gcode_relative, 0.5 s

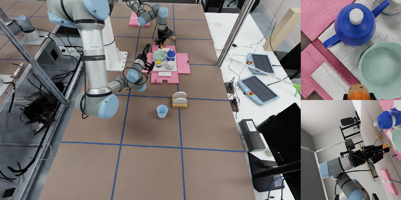R 340 -159 283, 27 96 0, -33 9 -94, 57. L 445 114 106, 0 0 -100, -66 -75 0, 40. Camera 401 -1120 1004, -2 56 -83, 100 4 0

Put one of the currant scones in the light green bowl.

T1 G91 G1 X0.0 Y0.0 Z0.0 A0.0 B0.0 C0.0 S57.8
T2 G91 G1 X-6.5 Y-17.2 Z-39.5 A-0.1 B-0.1 C-0.8 S38.8
